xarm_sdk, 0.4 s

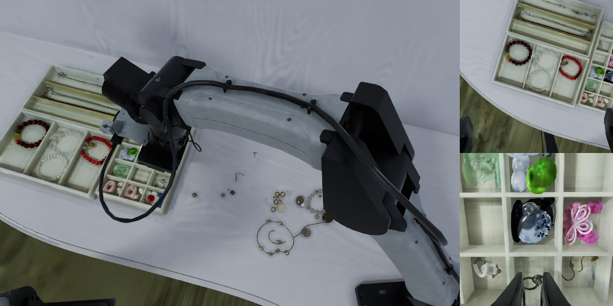R 282 122 43, 7 21 -98, 95 -32 0, 14. L 273 360 300, 44 1 -90, 1 -100 0, 98. Camera 8 27 608, 44 -5 -90, -6 -100 3
right.set_servo_cartesian([281.6, 121.7, 43.3, -180.0, -12.7, 71.3])
right.set_gripper_position(125)
left.set_servo_cartesian([273.0, 360.3, 300.3, -179.7, -26.4, 0.5])
left.set_gripper_position(850)

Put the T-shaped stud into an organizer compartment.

right.set_servo_cartesian([280.1, 117.3, 32.9, -179.8, -11.6, 71.3])
right.set_gripper_position(255)
left.set_servo_cartesian([272.9, 360.3, 300.4, -179.7, -26.4, 0.5])
